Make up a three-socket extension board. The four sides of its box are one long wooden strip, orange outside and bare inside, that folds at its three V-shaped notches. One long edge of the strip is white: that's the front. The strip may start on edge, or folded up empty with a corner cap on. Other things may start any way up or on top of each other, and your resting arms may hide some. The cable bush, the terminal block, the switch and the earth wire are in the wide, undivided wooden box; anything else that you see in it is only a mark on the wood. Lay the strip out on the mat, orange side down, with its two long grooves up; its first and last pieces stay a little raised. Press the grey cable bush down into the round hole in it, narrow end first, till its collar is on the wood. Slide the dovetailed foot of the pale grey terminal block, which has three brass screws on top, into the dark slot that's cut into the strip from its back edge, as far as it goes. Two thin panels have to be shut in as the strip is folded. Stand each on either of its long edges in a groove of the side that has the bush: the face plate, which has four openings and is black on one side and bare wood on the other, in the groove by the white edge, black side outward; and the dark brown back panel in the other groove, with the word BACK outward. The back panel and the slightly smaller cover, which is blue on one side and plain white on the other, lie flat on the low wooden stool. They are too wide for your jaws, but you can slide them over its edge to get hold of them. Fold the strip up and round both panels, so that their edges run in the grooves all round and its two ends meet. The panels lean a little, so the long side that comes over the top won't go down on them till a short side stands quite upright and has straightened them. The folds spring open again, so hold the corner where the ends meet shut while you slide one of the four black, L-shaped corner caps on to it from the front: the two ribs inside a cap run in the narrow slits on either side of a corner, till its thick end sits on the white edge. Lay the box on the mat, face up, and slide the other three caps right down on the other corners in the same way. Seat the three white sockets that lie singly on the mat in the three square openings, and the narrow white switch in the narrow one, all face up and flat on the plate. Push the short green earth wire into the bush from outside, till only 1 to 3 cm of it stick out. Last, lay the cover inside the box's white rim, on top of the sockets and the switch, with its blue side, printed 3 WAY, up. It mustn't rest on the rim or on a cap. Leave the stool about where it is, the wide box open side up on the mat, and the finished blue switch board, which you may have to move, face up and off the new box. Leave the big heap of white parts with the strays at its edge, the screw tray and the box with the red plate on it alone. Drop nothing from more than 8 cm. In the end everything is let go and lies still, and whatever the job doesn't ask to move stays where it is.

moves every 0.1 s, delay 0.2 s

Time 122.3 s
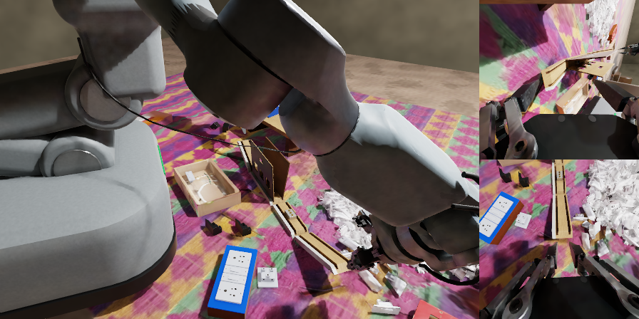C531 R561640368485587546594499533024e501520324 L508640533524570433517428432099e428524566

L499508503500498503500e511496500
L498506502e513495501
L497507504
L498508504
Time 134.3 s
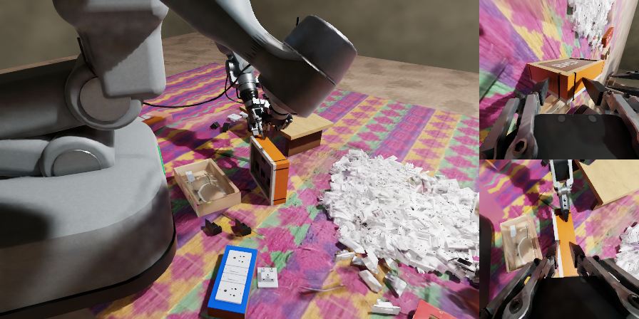C531 R523618477485587546598505521024e521529354 L520634499523570433522429433064e458503564

R499496492499508502500 L495505501
R498496489498509503500 L496505501
R497496489498510504500e506482493 L495505501
R498496488499511504500 L495505501
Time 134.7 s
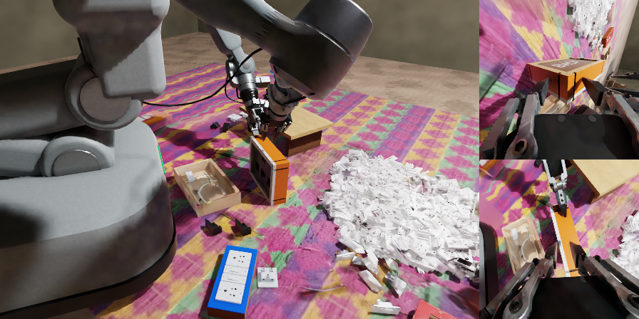C531 R522618472486588546599511508027e523523352 L520634499523570433522429433064e458503564

R496496487499512505500 L495505501
R494497485498513506500e499489488 L495505501
R494497485498514506500e498490488 L496505501
R496496484498515506505 L496505501
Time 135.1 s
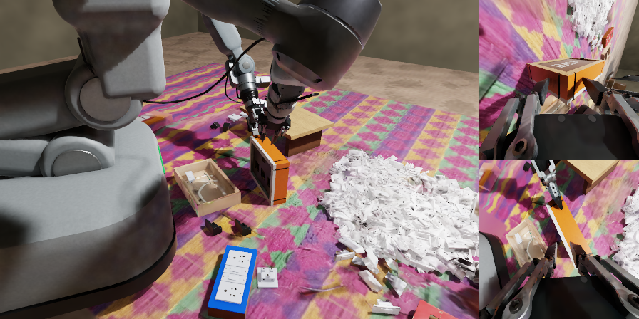C531 R520618466488588546598519489027e523519347 L520634499523570433522429433064e458503564

R495496483497516507505 L495505501
R493497484498515507505 L495505501
R494496487499514506500e498489489 L496505501
R495497488499512505500e502484493 L495505501
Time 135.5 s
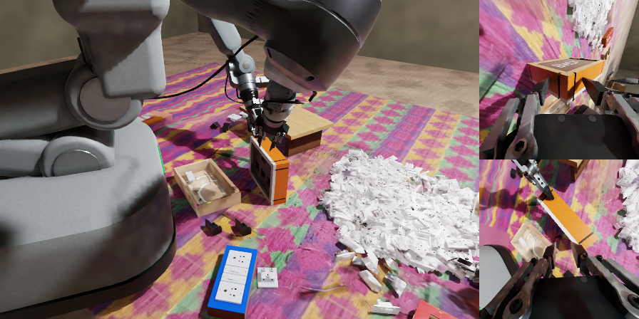C531 R519618459490589544590527466032e521517342 L520634499523570433522429433064e458503564

R498496490498509504500 L495505501
R497497490498510504500 L496505501
R497496491499510504500 L496505501
R495497491499510504500e501487494 L495505501
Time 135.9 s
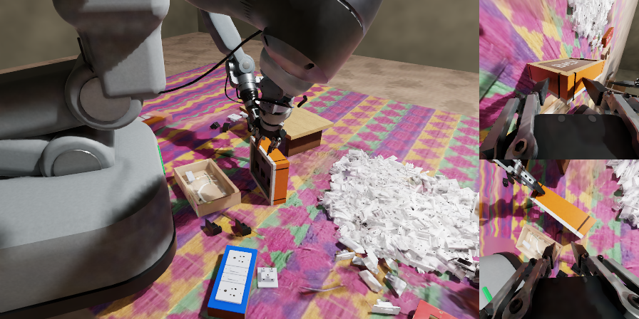C531 R517618454491590543581532450033e520513338 L520634499523570433522429433064e458503564

R497497491499510504500e503484496 L495505501
R498496490499509504505 L495505501
R498497489499510504505 L496505501
R497497490499510504505 L496505501
